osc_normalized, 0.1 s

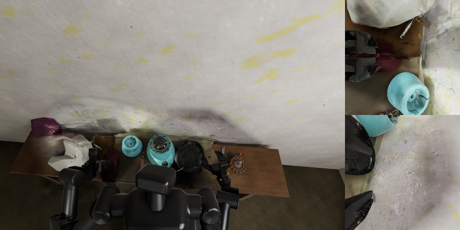R 373 -323 188, 92 28 -26, 28 -96 -1, 82. L 319 406 115, 53 -4 -84, -1 -100 4, 9. Camera -85 -45 1393, 53 -2 -85, 1 -100 2

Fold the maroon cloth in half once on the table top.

[0.000, 0.000, 0.000, 0.000, 0.000, 0.000, -1.00, 0.004, 0.040, -0.048, 0.005, 0.004, -0.005, 1.00]
